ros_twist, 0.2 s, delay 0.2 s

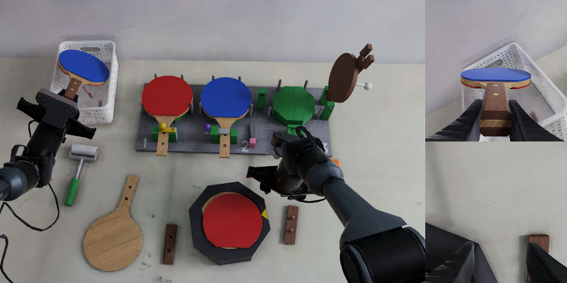R 339 -185 65, 6 5 -100, -21 -98 -6, 45. L 504 299 158, 95 -3 -31, -17 -88 -45, 24. Camera -2 -50 946, 46 2 -89, 4 -100 0

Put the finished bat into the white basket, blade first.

right_twist: {linear: {x: -0.035, y: -0.048, z: -0.030}, angular: {x: -0.07, y: 0.13, z: 0.08}}
right_gripper: {position: 0.046}
left_twist: {linear: {x: -0.004, y: -0.002, z: -0.034}, angular: {x: -0.03, y: 0.00, z: -0.03}}
left_gripper: {position: 0.000}
